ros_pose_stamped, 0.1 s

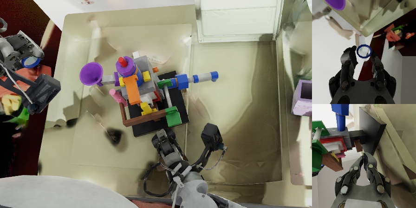R 301 -8 52, 80 51 -32, -27 -17 -95, 0. L 384 224 308, 52 5 -85, -61 71 -34, 39. Camera 105 -205 847, 31 25 -92, 11 -97 -23
right_pose: {position: {x: 0.3011, y: -0.0080, z: 0.0522}, orientation: {x: -0.710, y: 0.394, z: -0.280, w: 0.511}}
right_gripper: {position: 0.0000}
left_pose: {position: {x: 0.3843, y: 0.2243, z: 0.3082}, orientation: {x: -0.369, y: 0.888, z: -0.080, w: 0.262}}
left_gripper: {position: 0.0386}

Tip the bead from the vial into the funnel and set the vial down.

right_pose: {position: {x: 0.3012, y: -0.0081, z: 0.0522}, orientation: {x: -0.710, y: 0.394, z: -0.280, w: 0.511}}
left_pose: {position: {x: 0.3827, y: 0.2544, z: 0.3104}, orientation: {x: -0.409, y: 0.882, z: -0.099, w: 0.211}}
left_gripper: {position: 0.0000}
